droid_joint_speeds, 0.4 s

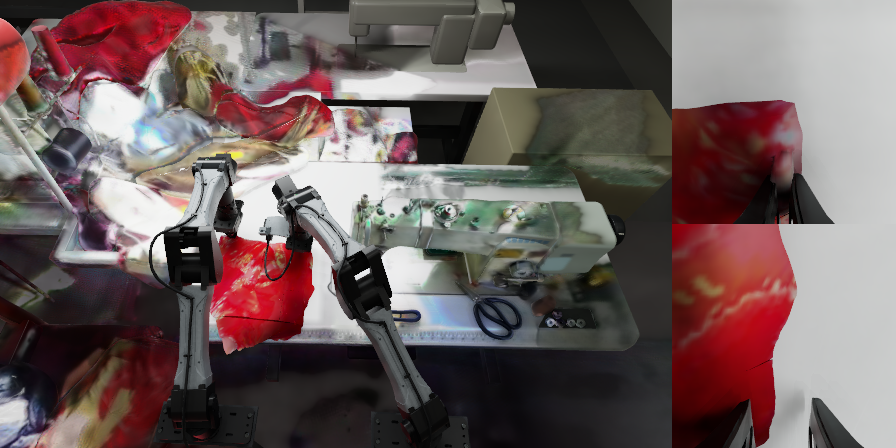R joints 34 151 139 -68 1 -53, 456 69 21, 15 8 -98, 99 -6 15, 29. L joints 4 152 141 -85 -1 -81, 479 262 22, -10 1 -99, 99 -10 -10, 9. Camera -120 -45 984, 56 2 -83, 4 -100 1

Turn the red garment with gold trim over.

[0.01, -0.04, -0.09, 0.05, 0.01, 0.01, 0.74, 0.00, 0.00, 0.00, 0.00, 0.00, 0.00, 1.00]
